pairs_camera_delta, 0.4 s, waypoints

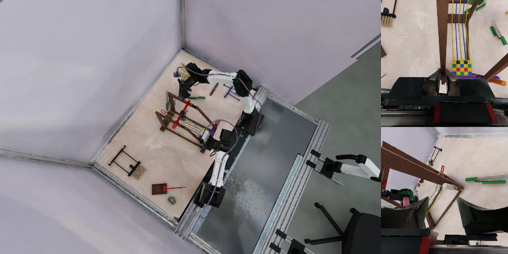R -69 -205 1232, -77 61 17, -19 -48 86, 79. L 68 93 1146, -73 -22 65, 48 -84 25, 12. Camera 1298, 1 -28 -96

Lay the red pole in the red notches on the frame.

R: rotation rx=+0.2 ry=+0.2 rz=+0.3 grip=+1 | L: position x=+14 y=+36 z=+1 rotation rx=-7.1 ry=+1.0 rz=+1.4 grip=-12
